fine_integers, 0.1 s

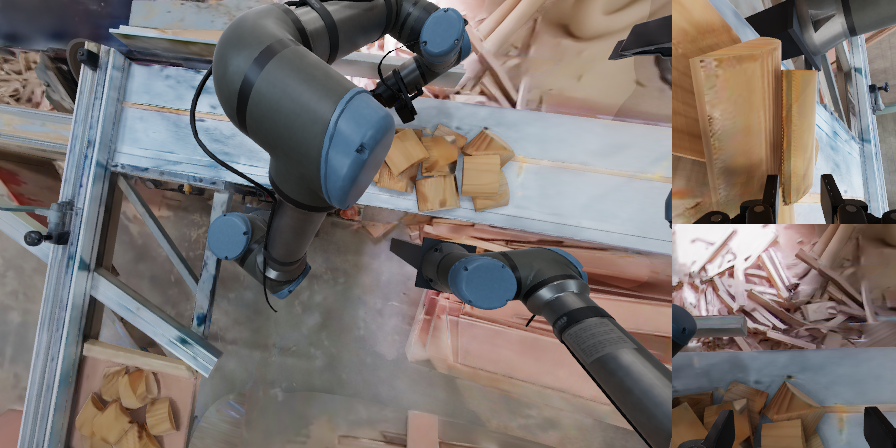R 377 -358 508, 45 1 -89, 0 -100 -1, 88. L 373 74 188, -52 76 -40, -4 45 89, 31. Camera 75 -2 857, 0 9 -100, 17 -98 -9
37656,-35787,50809,-30479,71,-7270,8753,37298,7432,18798,4291,-22765,-13853,3083

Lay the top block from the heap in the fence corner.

37657,-35789,50810,-30479,72,-7271,8757,36873,8058,18619,4275,-22790,-13852,3129
